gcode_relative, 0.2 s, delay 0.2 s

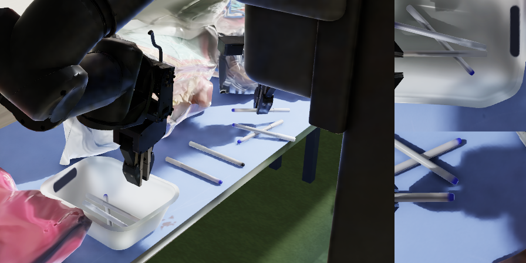R 181 -230 44, 8 13 -99, 81 -58 -1, 8. L 159 208 98, 11 0 -99, 10 -99 1, 16. Camera -499 881 724, 53 -68 -50, -79 -62 0

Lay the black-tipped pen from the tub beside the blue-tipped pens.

T1 G91 G1 X-4.0 Y1.0 Z11.0 A2.3 B-1.8 C-0.2 S0.0
T2 G91 G1 X0.7 Y4.6 Z-2.6 A0.0 B0.0 C0.0 S15.1
